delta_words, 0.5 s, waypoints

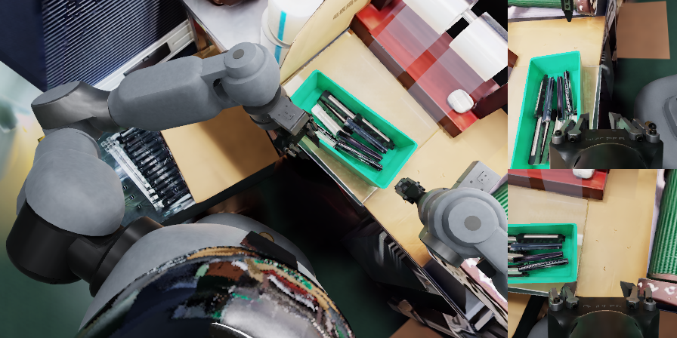R 334 835 101, 17 96 22, 77 1 -64, 70. L 127 864 208, 48 85 -20, -64 18 -75, 32. Camera 998, 0 98 19, 100 0 0

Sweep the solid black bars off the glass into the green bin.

R right 0 close 1 L right 1 up 1 tipaway 0 open 1
